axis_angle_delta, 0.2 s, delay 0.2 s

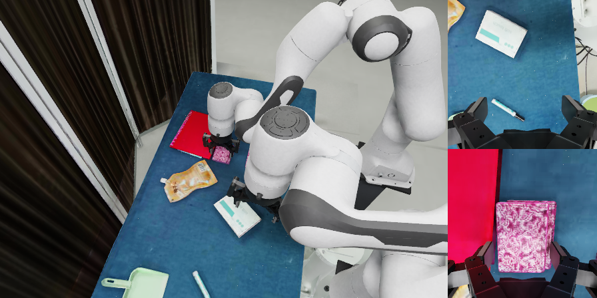R 550 -63 24, 0 0 -100, -99 -15 0, 66. L 337 242 313, 3 1 -100, -100 3 -3, 85. Camera 305 536 975, 21 -53 -82, -93 -37 1

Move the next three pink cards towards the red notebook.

right position: -0.4 1.8 0.5; rotation: 0.07 0.51 -0.86 0.1; gripper: 6.6
